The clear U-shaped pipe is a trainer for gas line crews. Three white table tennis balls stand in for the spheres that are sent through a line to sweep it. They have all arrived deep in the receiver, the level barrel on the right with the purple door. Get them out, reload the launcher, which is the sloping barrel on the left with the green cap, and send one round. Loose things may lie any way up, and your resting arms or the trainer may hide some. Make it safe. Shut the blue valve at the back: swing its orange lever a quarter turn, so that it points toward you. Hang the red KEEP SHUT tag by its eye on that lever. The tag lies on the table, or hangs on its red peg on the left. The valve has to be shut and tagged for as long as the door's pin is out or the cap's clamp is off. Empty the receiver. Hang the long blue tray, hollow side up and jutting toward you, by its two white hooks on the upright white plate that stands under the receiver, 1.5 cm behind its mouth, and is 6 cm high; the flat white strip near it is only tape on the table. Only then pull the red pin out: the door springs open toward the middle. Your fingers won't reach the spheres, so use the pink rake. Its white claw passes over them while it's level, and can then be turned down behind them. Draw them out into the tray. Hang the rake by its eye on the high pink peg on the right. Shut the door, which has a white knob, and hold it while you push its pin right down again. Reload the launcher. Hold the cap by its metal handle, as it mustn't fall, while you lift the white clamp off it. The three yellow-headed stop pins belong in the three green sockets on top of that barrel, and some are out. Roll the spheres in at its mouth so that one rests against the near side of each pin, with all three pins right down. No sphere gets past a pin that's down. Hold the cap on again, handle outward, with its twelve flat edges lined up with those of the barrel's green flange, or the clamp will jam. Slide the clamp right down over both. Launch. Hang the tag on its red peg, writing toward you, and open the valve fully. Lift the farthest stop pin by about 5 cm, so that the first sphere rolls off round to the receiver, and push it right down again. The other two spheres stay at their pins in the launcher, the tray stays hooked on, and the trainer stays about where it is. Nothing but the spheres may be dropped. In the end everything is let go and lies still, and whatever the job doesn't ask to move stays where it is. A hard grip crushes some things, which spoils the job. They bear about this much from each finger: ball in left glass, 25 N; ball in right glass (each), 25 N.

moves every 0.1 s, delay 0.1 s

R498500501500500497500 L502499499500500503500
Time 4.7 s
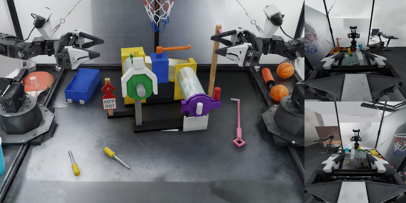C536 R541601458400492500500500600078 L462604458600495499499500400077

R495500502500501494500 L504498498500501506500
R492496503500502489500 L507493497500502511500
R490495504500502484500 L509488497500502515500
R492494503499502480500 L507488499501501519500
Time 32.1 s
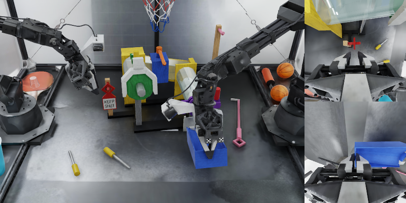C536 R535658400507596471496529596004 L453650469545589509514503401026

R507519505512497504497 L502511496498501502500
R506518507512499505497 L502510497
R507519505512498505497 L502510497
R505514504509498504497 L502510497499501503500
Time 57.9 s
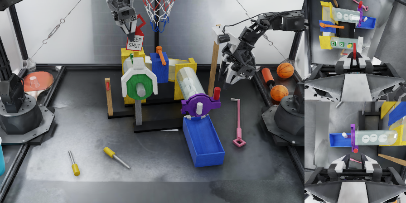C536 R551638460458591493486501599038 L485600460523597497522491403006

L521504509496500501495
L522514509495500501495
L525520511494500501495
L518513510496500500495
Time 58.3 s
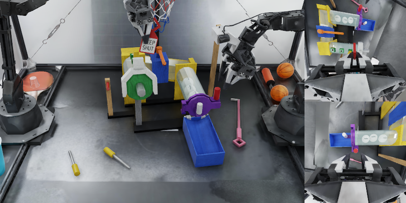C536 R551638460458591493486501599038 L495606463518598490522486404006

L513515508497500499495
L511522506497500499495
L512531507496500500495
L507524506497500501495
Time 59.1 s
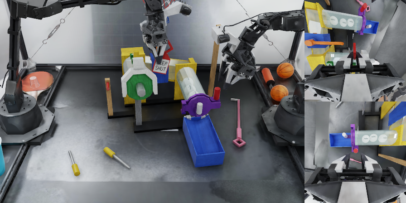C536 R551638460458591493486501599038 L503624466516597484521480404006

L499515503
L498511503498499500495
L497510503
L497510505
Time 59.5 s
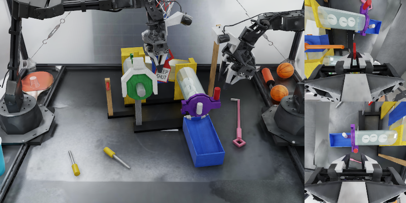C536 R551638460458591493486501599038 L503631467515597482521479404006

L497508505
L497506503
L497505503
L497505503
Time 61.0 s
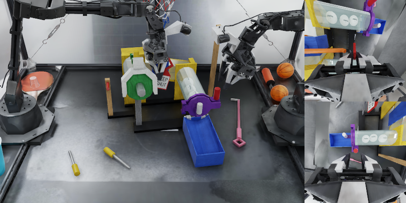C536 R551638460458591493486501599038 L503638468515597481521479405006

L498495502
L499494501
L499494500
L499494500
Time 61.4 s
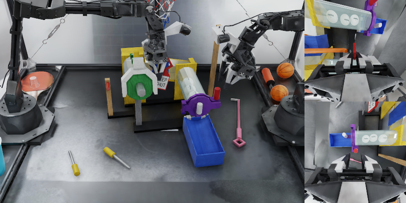C536 R551638460458591493486501599038 L503639468514597481522478405006

L499494500
L499495500
L499497500
hold
hold
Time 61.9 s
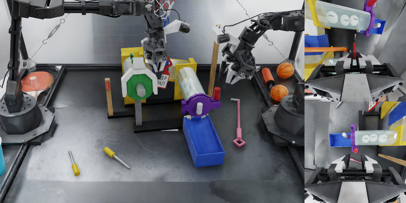C536 R551638460458591493486501599038 L503637468516597481521478405006

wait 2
L499506503500501500495
L499510506
L499509505
L500508505499500500495
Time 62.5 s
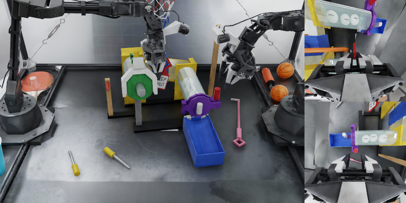C536 R551638460458591493486501599038 L502639470515597481520478405006

L501509504
L501510503
L501512503500500502495
L501511502
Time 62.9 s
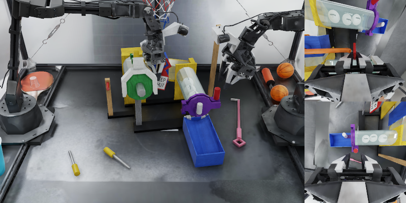C536 R551638460458591493486501599038 L502641471516597481520478405006

L500507502500500501495
L500504501
L500503501
L501503500
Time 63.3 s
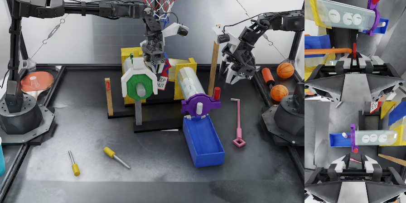C536 R551638460458591493486501599038 L502641471515597481520478405006

L501503499
L501503499
L501503499
L501503499
L501503499
L501503499
L501503500
L501503500
L501503500
L501503500
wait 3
L502503505
L502505511
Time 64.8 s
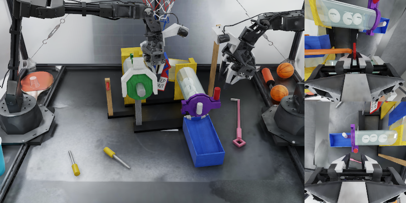C536 R551638460458591493486501599038 L502642471515597481520478405006

L502504516
L501502518
L500501518
L499502521505499500495
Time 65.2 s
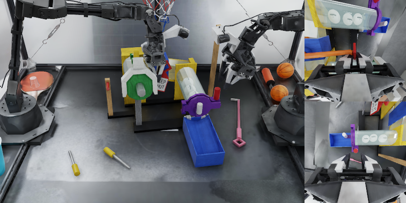C536 R551638460458591493486501599038 L502643472515597479517477404006

L498504525508500501495
L498504527510500501495
L497505527509499501495
L497505528508498501495
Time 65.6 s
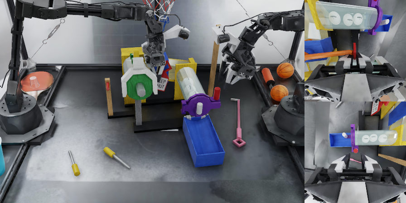C536 R551638460458591493486501599038 L502643473514598485512483402006

L494503528506496501495
L492501528504495502496
L492501527503494502495
L492500527503494501496
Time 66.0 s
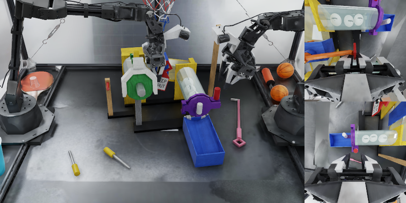C536 R551638460458591493486501599038 L502644474514598487511485402006

L493501527503494501496
L493501527503494501496
L493501527503494501495
L493501527503494501496
L493501527503494501496
L493501527503494501496
L493501527503494501496
L493501527503494501496
L493501527503494501496
L493501527503494501496
L493501526503494501496
L500500500500500500496
hold
L500500503
L499500503
L499494501
L499489498501498499495
L500489498
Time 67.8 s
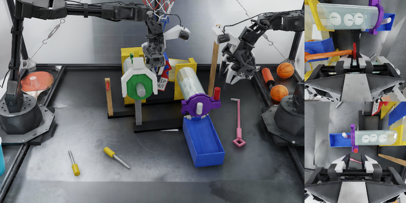C536 R551638460458591493486501599038 L502644474513598487511485402006

L501490499
L501492499501500498495
L502495500501501499495
L502496500
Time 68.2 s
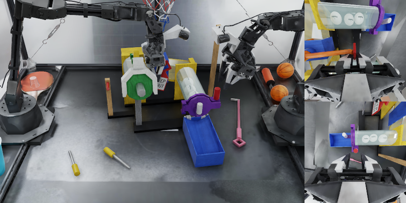C536 R551638460458591493486501599038 L502643474513598487512486402006

L502496500
L502497499
L501497499
L501498499
L501498500
L501498499
L501497499
L501498499
L501498500
L501498500
L501498500
L501498500
L501498500
L501498500
hold
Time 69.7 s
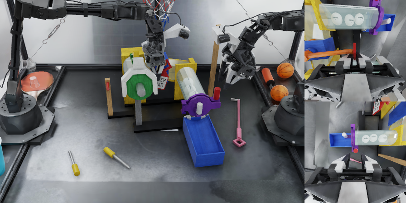C536 R551638460458591493486501599038 L502642474513598488512486402006

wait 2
L499499503
L499499506
L499500509
L498500511
L498500513
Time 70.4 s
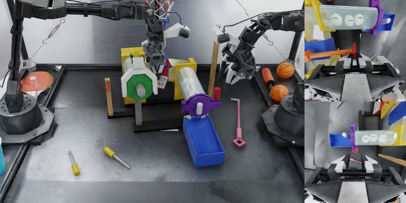C536 R551638460458591493486501599038 L502642475514598488511487401006

L498500512
L498500510
L499501509
L499501511
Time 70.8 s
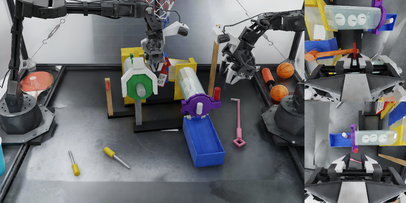C536 R551638460458591493486501599038 L501642477513598488510487401006

L499501511
L499501510
L499502507
L499502504
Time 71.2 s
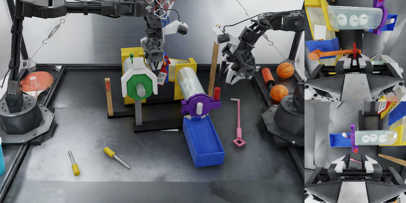C536 R551638460458591493486501599038 L501642479514598488511487401006

L499502504
L499502504
L499502504
L499502504
L499502503
L499502504
L499502503
L500502502
L500502500
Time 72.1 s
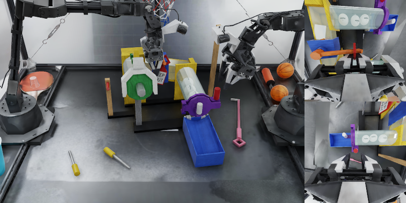C536 R551638460458591493486501599038 L501642480514598488512486402006

L501502499
L501502499
L501501499
L501501499
L501501499
L501502499
L501502499
L501502499
L501502499
L501502499
L500502498
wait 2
L499503498
L499506498
L498505498500500500519
L497505498499500501519
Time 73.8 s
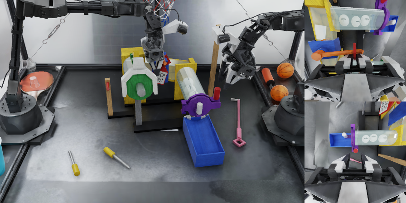C536 R551638460458591493486501599038 L502642481515598488512486402008

L497504498499501501514
L497503498
L496503498
L496503498
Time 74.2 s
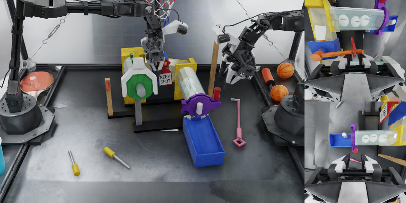C536 R551638460458591493486501599038 L502642481515598488511486402023

L496503498
L495494499
L494484501
L494464502
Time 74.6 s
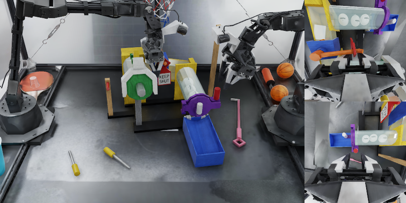C536 R551638460458591493486501599038 L501642480513598487511486402023

L495446503501499498500
L488435501502498491505
L482432498502497484505
L475436494502496479507
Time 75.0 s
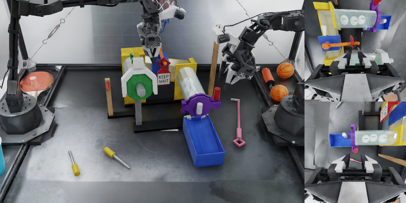C536 R551638460458591493486501599038 L497623481520597488511486402027

L468447491501495478505
L467462486500495479507
L468473483500496480505
L477486486500497486500
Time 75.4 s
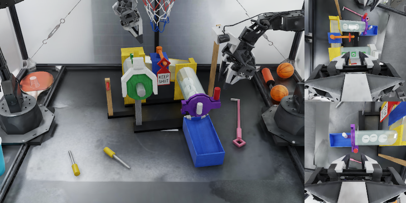C536 R551638460458591493486501599038 L488608478543590491512485402035

L482496482499497488500
L485503478499497489500
L486505475499498489500
L489505478499499491500
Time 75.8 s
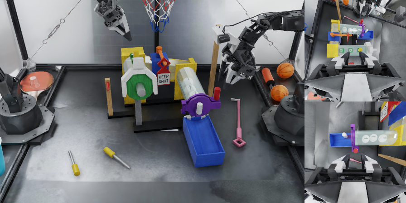C536 R551638460458591493486501599038 L480605472559580494513482402036

L496510484499500495500
L502514489
L505515491499500499500
L505513491
